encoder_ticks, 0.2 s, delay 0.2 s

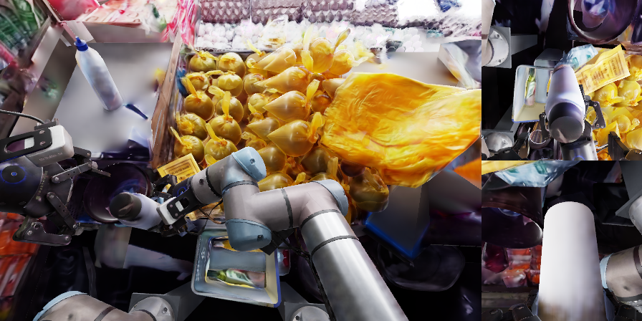R joints 103 -93 121 -105 -27 -104, 300 202 266, -30 85 -44, -94 -34 0, 72. L joints 74 -118 99 -78 -108 68, 300 215 437, 3 -34 -94, 100 8 0, 87. Camera 227 -56 821, 38 5 -92, 4 -100 -4
3221,994,3423,853,1738,861,72,2887,700,3170,1166,820,2826,87

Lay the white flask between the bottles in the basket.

3220,986,3431,853,1728,861,31,2886,700,3169,1170,820,2825,88
